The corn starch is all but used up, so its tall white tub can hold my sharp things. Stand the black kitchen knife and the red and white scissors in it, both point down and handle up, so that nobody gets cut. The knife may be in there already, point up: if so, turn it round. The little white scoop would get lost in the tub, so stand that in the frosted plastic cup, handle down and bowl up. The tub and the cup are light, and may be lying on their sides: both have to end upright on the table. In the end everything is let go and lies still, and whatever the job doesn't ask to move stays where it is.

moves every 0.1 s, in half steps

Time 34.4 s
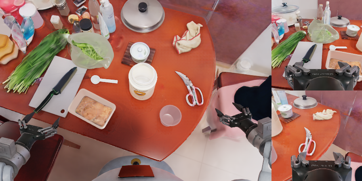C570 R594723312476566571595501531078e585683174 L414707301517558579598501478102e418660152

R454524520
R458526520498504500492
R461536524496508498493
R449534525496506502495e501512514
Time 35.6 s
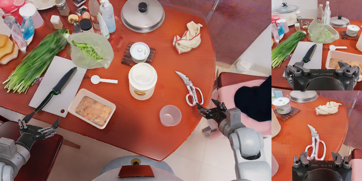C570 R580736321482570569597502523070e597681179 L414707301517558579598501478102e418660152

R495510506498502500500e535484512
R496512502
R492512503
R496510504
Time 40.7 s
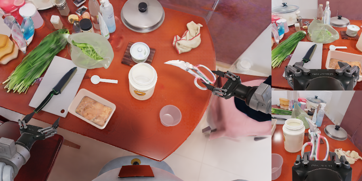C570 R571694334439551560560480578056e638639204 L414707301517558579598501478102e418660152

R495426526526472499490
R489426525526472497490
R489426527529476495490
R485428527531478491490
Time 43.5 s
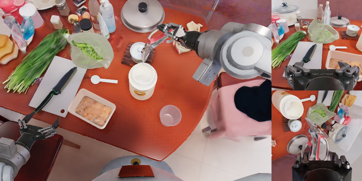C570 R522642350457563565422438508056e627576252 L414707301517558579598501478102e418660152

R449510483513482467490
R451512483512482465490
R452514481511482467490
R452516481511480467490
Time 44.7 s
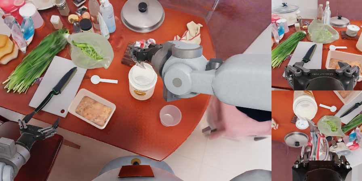C570 R504651342469570565405480476056e600556266 L414707301517558579598501478102e418660152

R494510499503494494490
R494512497503494494490
R496512498501494494490
R496514498501496494490
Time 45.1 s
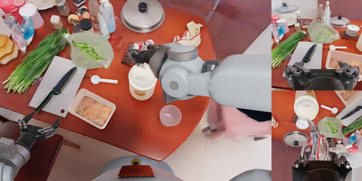C570 R502653342469570564405485472056e598555268 L414707301517558579598501478102e418660152

R496512500503496494490
R498508502
R500504500
hold
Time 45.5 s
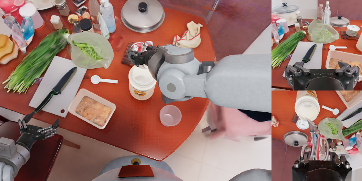C570 R502655342470570565405487470056e596555269 L414707301517558579598501478102e418660152

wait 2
R506528503
R510556503
R516580500
R516580500
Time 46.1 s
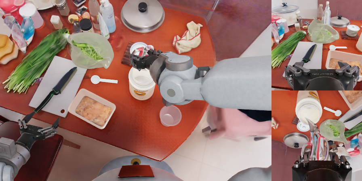C570 R504665343469569565406487470056e595558275 L414707301517558579598501478102e418660152

R514564497
R510562497
R506568501
R508564499e492536541
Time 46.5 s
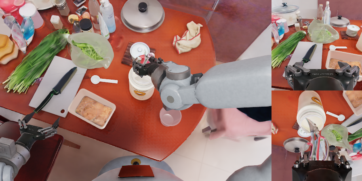C570 R506678343470570565406487470056e592563283 L414707301517558579598501478102e418660152

R504562498e492540541
R502566502
R504564498
R504556498
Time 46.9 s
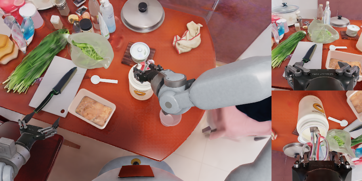C570 R506690343470570565406487470056e589571291 L414707301517558579598501478102e418660152

R500548502
R502544500e505544527
R502536502e514544521
R500526502
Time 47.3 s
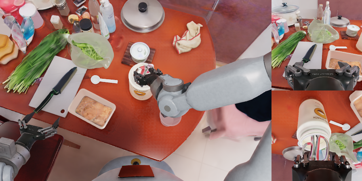C570 R506698343470570564406487470056e588578296 L414707301517558579598501478102e418660152

R498518502
R500514504
R502516502e517528508
R502514504e523532506
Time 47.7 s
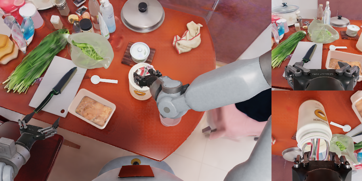C570 R506701343470570565406487470056e589582298 L414707301517558579598501478102e418660152

R500512502
R500510502
R500510502
R500508502e518524502
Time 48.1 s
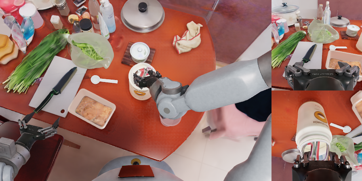C570 R506703343470570565406487470056e590585299 L414707301517558579598501478102e418660152

R502504504500500500514e520522500
R500500502500500502512
R500498504500500500510
hold
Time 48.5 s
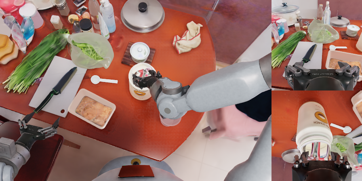C570 R506703343469570564406487470066e592587299 L414707301517558579598501478102e417660153

hold
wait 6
R505482486 L483512506500506500500
R513464473 L467526513500510500500
R514454463 L446540519500512500488
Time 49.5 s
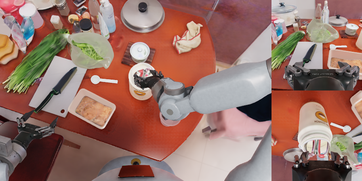C570 R508699340470570565405487470066e595585296 L410710303522558579596501472100e412661155

R514454461500500502500e550488463 L442544520500514498488e424490537
R514456463500502504500e552496463 L438544518500514498491e426488539
R515468471495508512500 L440550516498514500477
R520478482492512515500 L442552520500514498479
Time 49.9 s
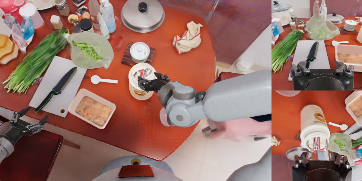C570 R512691335470570564405482475066e605584289 L400718307532557576592501461078e398660164

R523484486492514517500 L441552522500514498485
R515490489495510512500 L459540512498506500500
R517494490495510512500e545526472 L462538514498508500490
R525492490492514515500e558536460 L462546520500514498491
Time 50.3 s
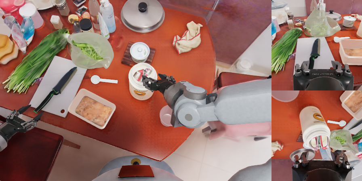C570 R516689333469570564405472484066e614587282 L392726311539556573588500453064e390662173

R531494487490516519500 L447556527500514498494
R515496491495510512500 L465542513498508498500
R525498490492514515500 L474542516498508500500
R540496486490520523500 L485552527500514498500
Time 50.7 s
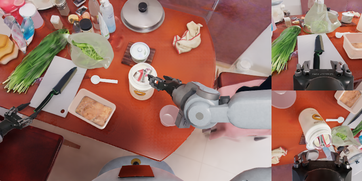C570 R522688332467569564409460496066e624593273 L387735316546555570583500445061e383664183

R554498485487526527500 L484538519500508500500
R550498485487526527500 L488520501
R550498487487526527500 L498506498
R550498487487524527500e551562393
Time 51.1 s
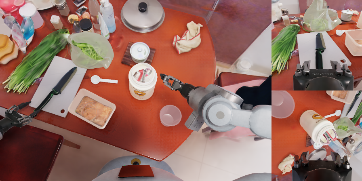C570 R533687330465569564419444517066e637603254 L385738317548555569582500443061e381665188

R549498489487524529507e543568388
R549496491487526529507
R551498491487526527509
R551498491489526527505
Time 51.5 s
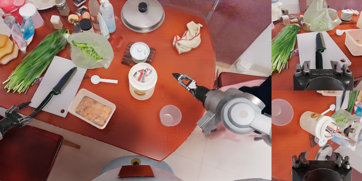C570 R543687327463568564436432536075e643616231 L385738317547555569582500443061e381665188

R553500493489528527506
R553500493487528527500
R553500493487526527507
R553496497489526527505
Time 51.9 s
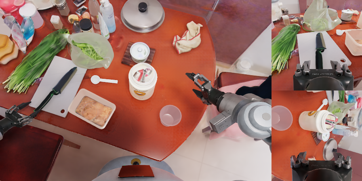C570 R553687325462566564459425552081e641630211 L385738317547555569582500443061e381665188

R555498497489528527507
R555498497489528527500
R555500495487526527506
R555502493487526527500
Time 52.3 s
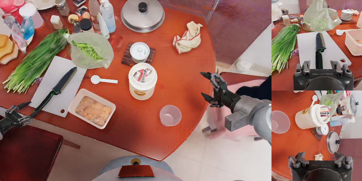C570 R563687324461565566485425565088e635640196 L385738317547555569582500443061e381665188

R557502496489528527506
R555502493487526527505
R555502493487526525507
R557502496489528525505
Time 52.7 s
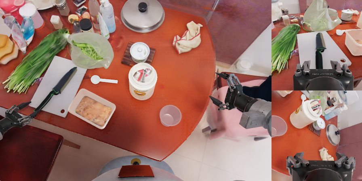C570 R574687323460563567512431571095e629646187 L385738317547555569582500443061e381665188

R555504495487528527506
R557504496487526527500
R559502496487526525500
R559504496487528525500
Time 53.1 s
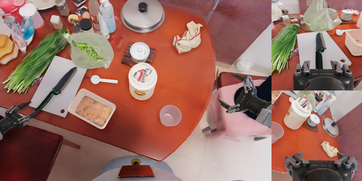C570 R584688321461561569538443573099e624651181 L385738317547555569582500443061e381665188

R557502496487526525500
R555504493487526527500
R557504496489528527500
R557504496487526525500
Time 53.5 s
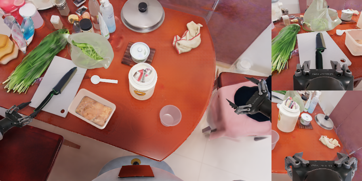C570 R594688320462560570561460568100e620654178 L385738317547555569582500443061e381665188

R557504496487526525500
R557502496487526525500
R555506493487526527500
R553504495489526525500
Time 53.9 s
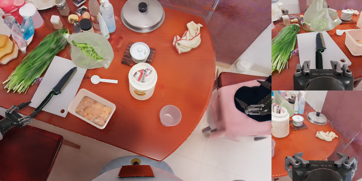C570 R605689318463559572579479558100e618657177 L385738317547555569582500443061e381665188

R535504495492516515500
R528502497493512511500
R528502499493514513500
R528502499495514514500
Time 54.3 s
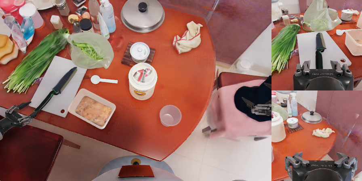C570 R611689318464559572586490550100e617658177 L385738317547555569582500443061e381665188

R522502498495510510500e507480495
R514502497497506506500e513470493
R512506497496504504500
R512506497495506506500
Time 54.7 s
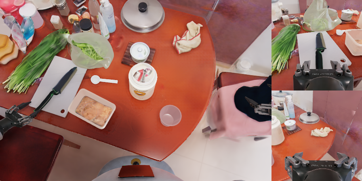C570 R614690317465559573589496546100e618655176 L385738317547555569582500443061e381665188

R512502497495506506500
R512502497497506506500e509476495
R512502499497506506500e511470493
R512508497496504504500
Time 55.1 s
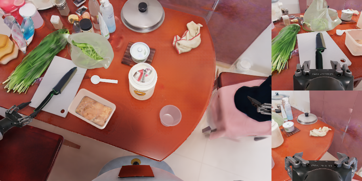C570 R616690317465558573590501543100e619652176 L385738317547555569582500443061e381665188

R506504499
R502502498
hold
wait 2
L507518511
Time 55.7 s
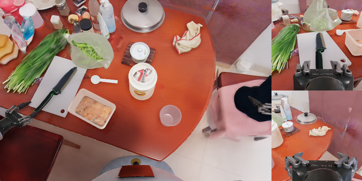C570 R617690317465559573591501542100e620652176 L385739318547555569582500443061e381665188

L514536523
L511528515
L507524513
L508526517
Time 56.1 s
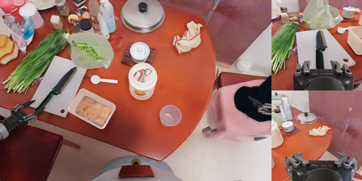C570 R616690317465559573591502542100e620651176 L387745321547555569582500443061e381668192

L511524515
L507518511
L505516509
L505514509
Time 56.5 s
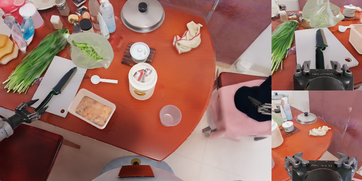C570 R616690317465559573591502542100e620651176 L389748324547555569582500443061e382671195

L503512506
L503510506
L504510504
L504510504
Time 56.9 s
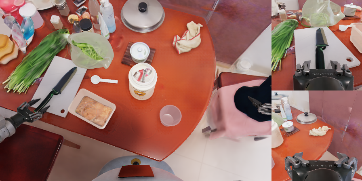C570 R616690317465559573591502542100e620651176 L390750325547555569582500443061e382672196

L504508504
L502504504500500500460
L500502502500500500460
L500500500500500500460
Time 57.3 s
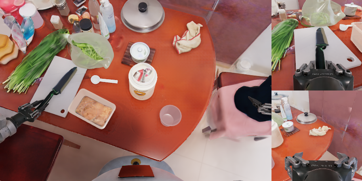C570 R616690317465559573591502542100e620651176 L390751325547555569582500443032e383673197

L500500500500500500469
L500500500500500500469
L500500500500500500469
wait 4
L496482498
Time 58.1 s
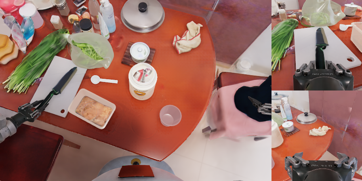C570 R616690317465559573591502542100e620651176 L390751325547555569582500443032e382672196

L492464497
L484432500501506506490
L480410502505514513490
L490394503506522521490
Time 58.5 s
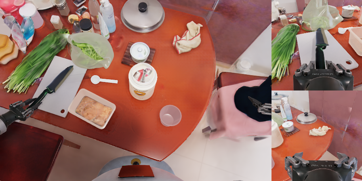C570 R616690317465559573591502542100e620651176 L386739324547558566579505439032e378665194

L502392502506526525490
L516388506507530527490
L521390506507530527490
L529394509507530527490
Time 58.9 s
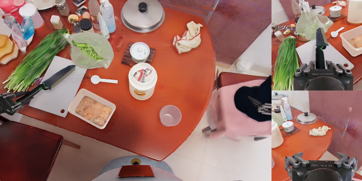C570 R616690317465559573591502542100e620651176 L387717325548565559563522425032e372654194

L535396510507530529490
L545398511507530529490
L551398513507530527490
L557404514507530527490
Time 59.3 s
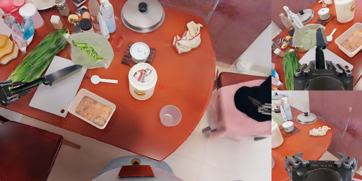C570 R616690317465559573591502542100e620651176 L395698327545572552541536416032e367646199

L561408514507528527490
L569412515505530527490
L571416515505530529490
L573418517507530529490
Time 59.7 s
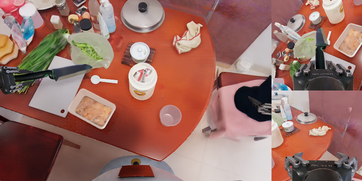C570 R616690317465559573591502542100e620651176 L407681330540579546515544412032e362637209

L577422516507530527490
L581428518507528527490
L583432518507528529490
L585436516505530529490
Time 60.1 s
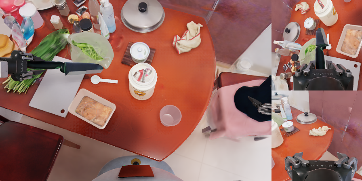C570 R616690317465559573591502542100e620651176 L423667334532585543488548413032e359622225

L585438516505530529490
L585442516505528527490
L587444517505528527490
L577454516506526525490
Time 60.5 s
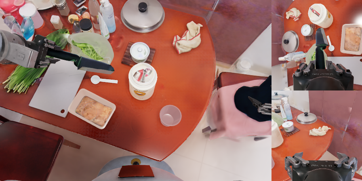C570 R616690317465559573591502542100e620651176 L440655338523589540462546420032e363602243

L567460517506522521490
L557466516504518519490
L561466516504518519490
L563468516504518519490
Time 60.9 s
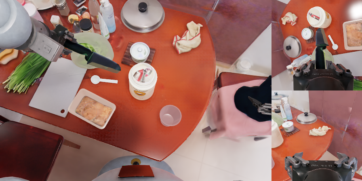C570 R616690317465559573591502542100e620651176 L452649341516590540445542428032e371587255

L561470514502518516490
L561472514502518516490e563422538
L563472516504518519490e571418535
L559472518504518519490
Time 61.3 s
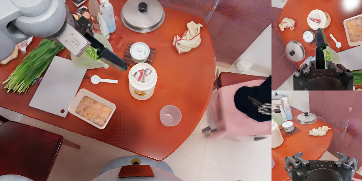C570 R616690317465559573591502542100e620651176 L465643344510591541431535437032e384572264

L561476516504518519490
L565474516504518519490
L565476516504518519490e582440524
L562478518504518517490e587440517
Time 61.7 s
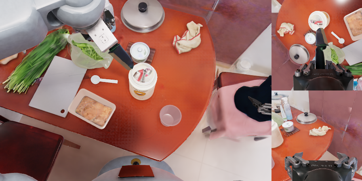C570 R616690317465559573591502542100e620651176 L478639347503591542418527449032e399562271

L564478520504518519490
L562480518504516519490
L563482516504516517490
L557486516503514514490e580468506
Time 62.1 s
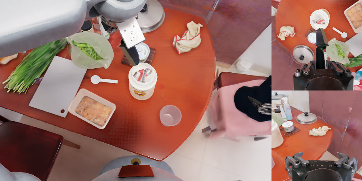C570 R616690317465559573591502542100e620651176 L491635350497590544410517460032e415554275

L549490515503512512490e572470499
L537488514503510510490
L523492508501506506490
L519498508501504506490
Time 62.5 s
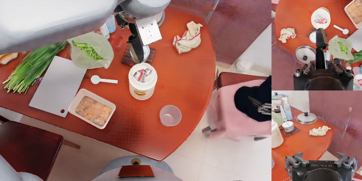C570 R616690317465559573591502542100e620651176 L498634353494589546407511466032e426551275

L520502506501506506490
L520502504501506506490
L518500504502504504490e526490497
L516502502500504504490e524492496
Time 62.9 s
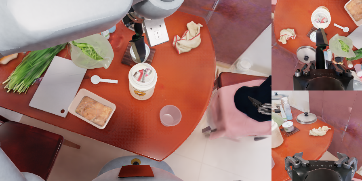C570 R616690317465559573591502542100e620651176 L501635353492588547405508469032e431550276

L512500503500504504490
L512500503
L512502501502502504490
L508502501
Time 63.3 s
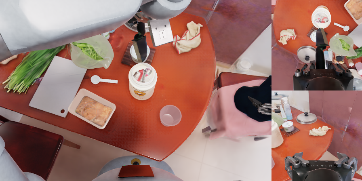C570 R616690317465559573591502542100e620651176 L504635354491588547404506471032e434550276

L504502500
hold
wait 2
L500526498
L502554498
